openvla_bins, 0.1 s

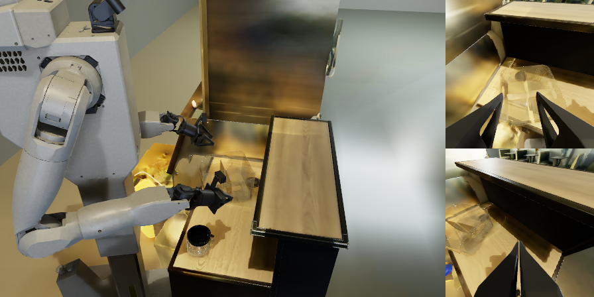R 26 186 1268, 78 11 62, 50 48 -72, 2. L -55 -40 1585, 85 37 38, 11 57 -81, 59. Camera 1135, 0 -83 -56

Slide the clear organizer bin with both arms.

126 126 140 127 121 125 7 125 130 134 128 126 132 170
